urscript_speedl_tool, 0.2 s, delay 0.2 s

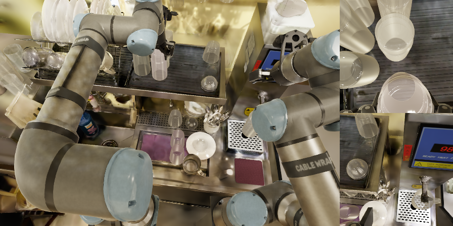R 328 538 465, 1 87 49, 100 0 -3, 88. L -43 597 646, 6 97 25, 97 0 -23, 61. Camera 1090, 1 85 53, 100 -1 0

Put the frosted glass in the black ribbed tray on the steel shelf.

speedl(in_tool([0.000, 0.000, 0.000, 0.00, 0.00, 0.00]), a=5) # right
rq_move(0) # right
speedl(in_tool([-0.011, 0.000, 0.043, 0.00, 0.00, 0.00]), a=5) # left
rq_move(196) # left
